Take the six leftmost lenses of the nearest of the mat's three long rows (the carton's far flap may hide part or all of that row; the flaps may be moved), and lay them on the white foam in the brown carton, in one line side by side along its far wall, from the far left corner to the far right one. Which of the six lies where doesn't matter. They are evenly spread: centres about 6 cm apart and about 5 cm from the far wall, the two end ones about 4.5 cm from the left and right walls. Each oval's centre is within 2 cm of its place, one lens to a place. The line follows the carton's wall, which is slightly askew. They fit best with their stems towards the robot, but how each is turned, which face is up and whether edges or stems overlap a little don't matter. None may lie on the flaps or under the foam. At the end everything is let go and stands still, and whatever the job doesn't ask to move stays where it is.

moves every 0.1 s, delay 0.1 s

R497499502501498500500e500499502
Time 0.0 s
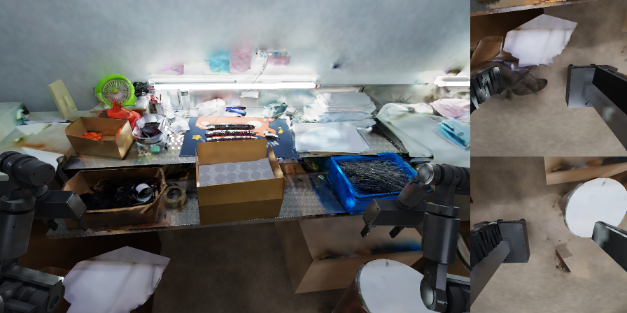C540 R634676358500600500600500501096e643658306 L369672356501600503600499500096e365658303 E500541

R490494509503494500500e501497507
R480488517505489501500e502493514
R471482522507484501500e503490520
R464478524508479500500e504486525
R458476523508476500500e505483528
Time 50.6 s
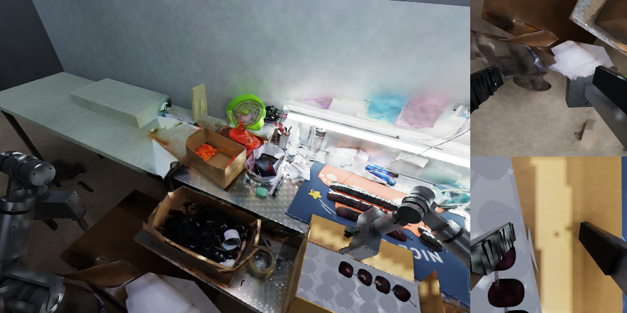C540 R614700361484596523555489583068e684645292 L367676353501600503600499499096e363661300 E500541

R524490568502500496500e465510530
R522492560499499497500e463508531
R519496549497498498500e462504532
R512499537494496500500e463501530
R504502525492495501500e465498529
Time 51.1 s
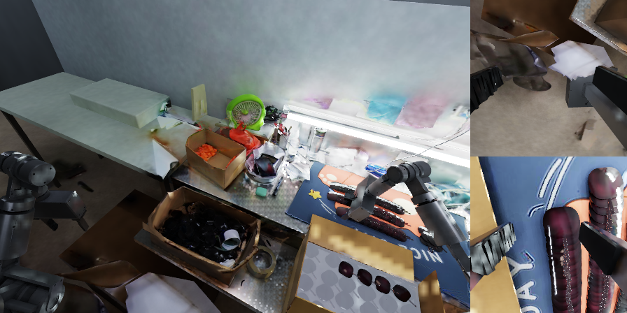C540 R626697393490597522551486585068e665650307 L367676353501600503600499499096e363661300 E500541

R497503517493494503500e469497525
R493503510493494503500e474496520
R492503505494495503500e480496515
R494501503497497502500e488498508
R497500501e496499503
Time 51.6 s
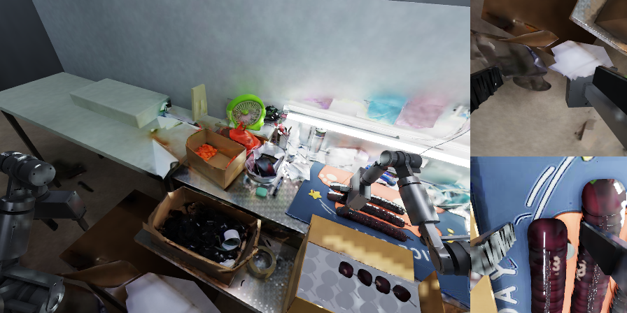C540 R625699400485599508543499590067e651648319 L367676353501600503600499499096e363661300 E500541

hold
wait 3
R500504500
R500508500
R500509500
R500509500
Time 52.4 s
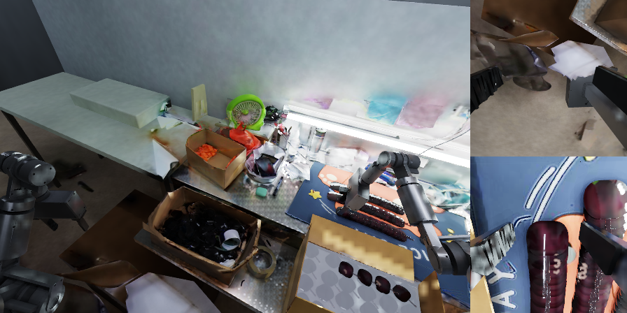C540 R625701400485599508543500591067e650648319 L367676353501600503600499499096e363661300 E500541

R500509500
R500509500
R500505499
R499505499
R499507500
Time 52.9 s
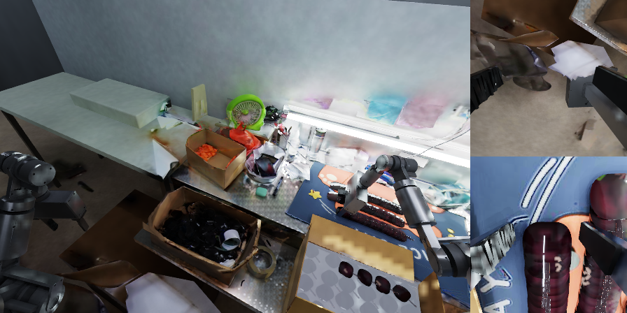C540 R625705400485599508542500591067e650649318 L367676353501600503600499499096e363661300 E500541

R500507500
R500504500
R500503499
R500503499
R500502500500500501495
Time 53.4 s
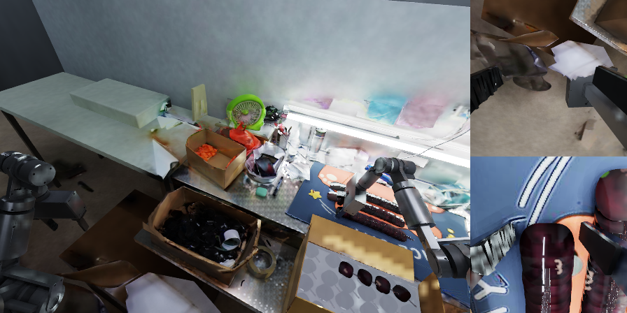C540 R625708400485599508542500591067e650649317 L367676353501600503600499499096e363661300 E500541

R500501500500500501495
R500500500500500500492
R500500500500500500492
R500500500500500500492
R500500500500500500492
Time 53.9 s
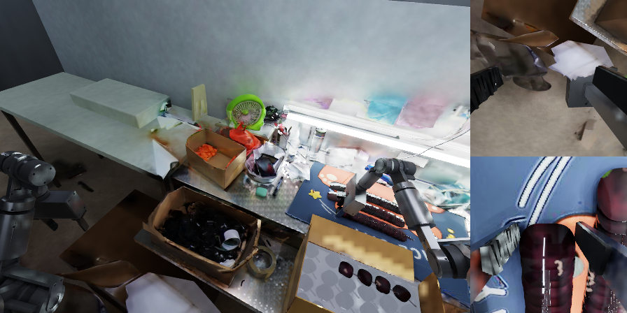C540 R625708400484598507542500591057e650650317 L367676353501600503600499499096e363661300 E500541

R500500500500500500492
R500500500500500500495
R500500500500500500495
R500496500500500500506
R499492500
